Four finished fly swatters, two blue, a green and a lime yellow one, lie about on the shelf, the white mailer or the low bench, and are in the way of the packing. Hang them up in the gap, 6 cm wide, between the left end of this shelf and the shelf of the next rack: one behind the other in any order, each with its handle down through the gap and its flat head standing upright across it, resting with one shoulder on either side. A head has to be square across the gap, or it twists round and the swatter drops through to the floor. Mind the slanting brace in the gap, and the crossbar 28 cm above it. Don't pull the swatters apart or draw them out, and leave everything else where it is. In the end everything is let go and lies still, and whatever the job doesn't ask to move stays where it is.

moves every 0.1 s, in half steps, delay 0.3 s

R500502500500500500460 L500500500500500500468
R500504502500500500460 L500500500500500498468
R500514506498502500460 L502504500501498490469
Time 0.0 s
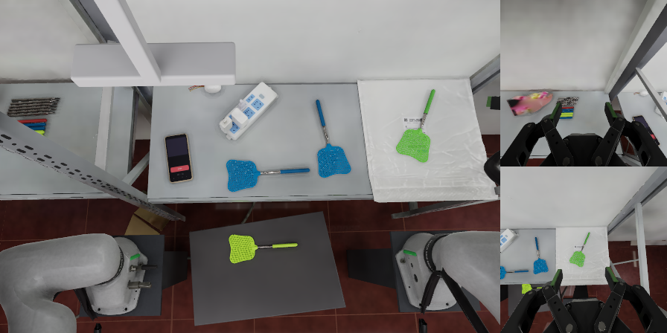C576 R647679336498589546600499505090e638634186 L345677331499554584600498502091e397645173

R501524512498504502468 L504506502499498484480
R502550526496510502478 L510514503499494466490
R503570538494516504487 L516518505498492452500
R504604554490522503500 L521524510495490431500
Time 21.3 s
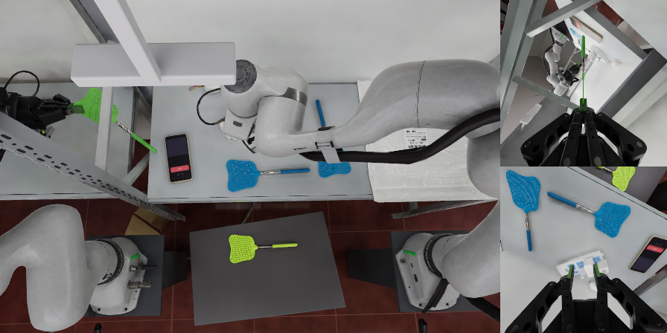C576 R513736345507599509409510460045e610626294 L375723350600504504495541591003e324657248

R671536544495520510500 L482504569555508514498
R657542541495518510500 L530510557538508521498
R628554530497514508500 L575518546524506530498
R602564524498512506500 L603526542515504537498
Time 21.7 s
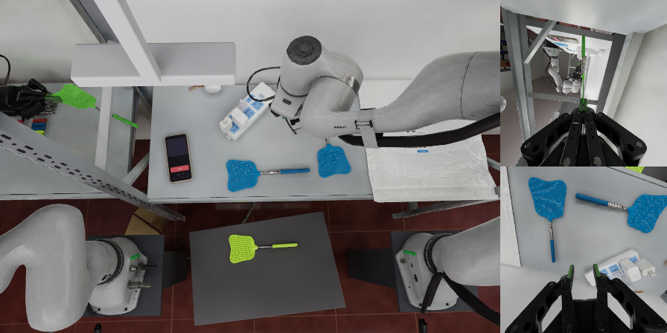C576 R541742356503600502404504472045e623621292 L365727359600508503497509600003e321667252

R567566509500508504500 L618536536508502545498
R538566501 L622544530504502552498
R510558495 L610552529501500558498
R498550494 L598558528499500562498
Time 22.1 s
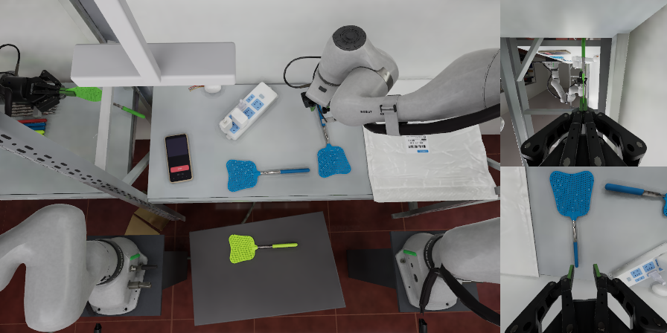C576 R559750362502600499402502481045e629620293 L379733365598522502498501600003e322666256

R491536493504496502500 L578562528497500562498
R489524493504496502500 L562564529497500560498
R488514495506498500500 L540560527498500550498
R490510497506498500500 L524558524499498542498
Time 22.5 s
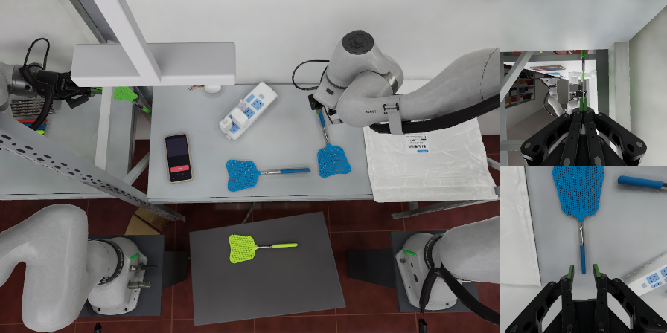C576 R561757362501600498402500481045e630622296 L394743370589545502498500600003e326658263

R490508497506498500500 L507550519498498530498
R490508497506498500500 L497542514498496522498
R490508497506498500500 L491532513499496514498
R490506497506498500500 L489522513501496512498
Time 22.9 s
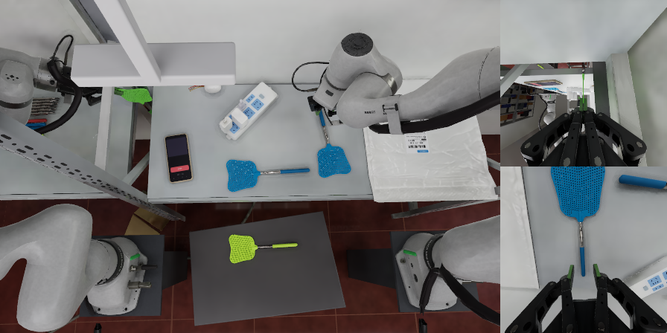C576 R561757362500600497402500481045e630623297 L400751373581559500500500600003e331653270

R490506497506498500500 L491512515501496510498
R490506497506498500500 L495504518501498508498
R490506497506498500500 L497502516501498508498
R490506497506498500500 L497502516501498508498
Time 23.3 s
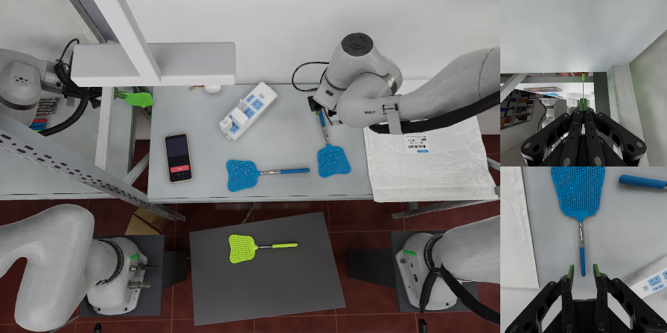C576 R561757362500600497402500481045e630623297 L399755372580560500499501600003e331653271

R490508495 L497502516503498508498
R495508494 L497502518503498508498
R498504496 L497502518503498508498
L497502516501498508498
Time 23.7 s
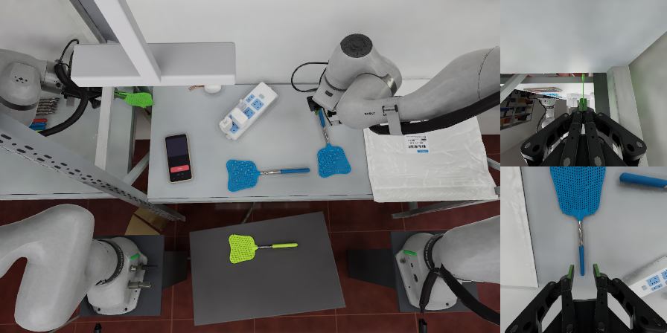C576 R560758362500600499402500480045e630623297 L399755372580560500499501600003e331653271

L499500516501498508498
L499500516501498508498
L499500516501498508498
L499500516501498508498
L499500516501498508498
L499500516501498508498
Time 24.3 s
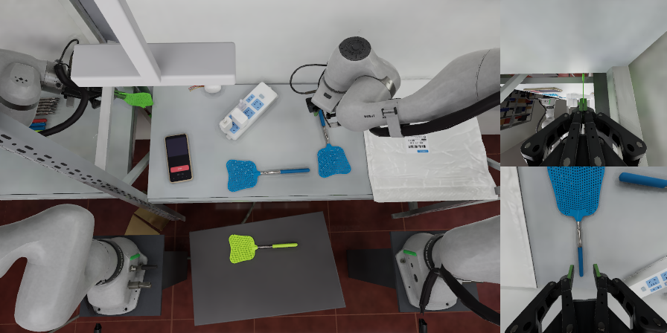C576 R559758361500600500402500480045e629623297 L399755372580561500499501600003e332652272

L499500512502498506498
L500500506
hold
hold
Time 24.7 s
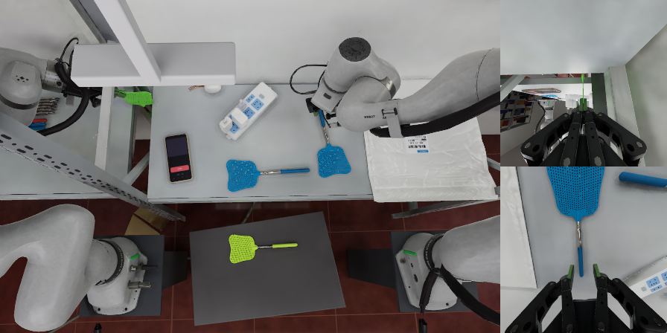C576 R559758361500600500402500480045e629623297 L399755374578563501498500600003e332652272

hold
hold
hold
hold
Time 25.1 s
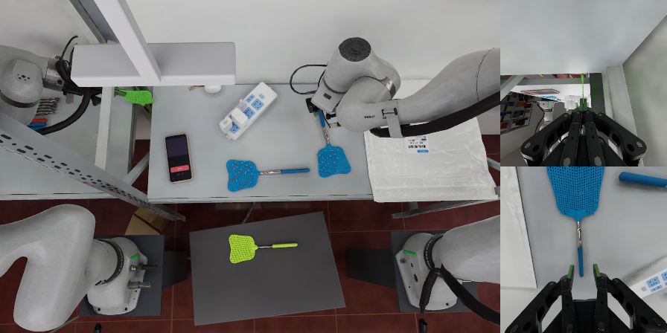C576 R559758361500600500402500480045e629623297 L399755375577564502498500600003e333651273

hold
R502502500 L500500498500500500514
R502506498 L500500498500500500508
R506524498 L500500498500500500506
R510540497 L500498498
R508556497 L494492500
R504568494 L488486499
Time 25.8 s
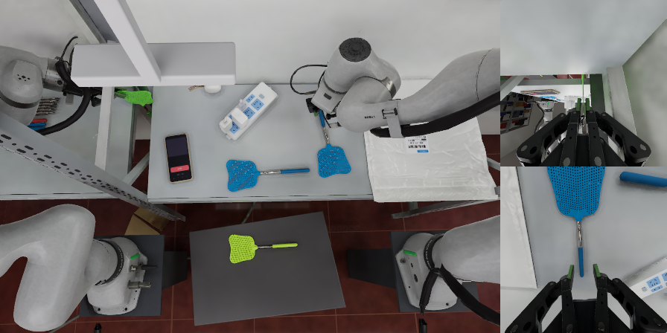C576 R560759361500600500402500480045e630623297 L398756375577564501498500600010e333651273

R496560496 L472472500
R492550497 L456460498
R490532499 L443446491
R488518503 L437434483
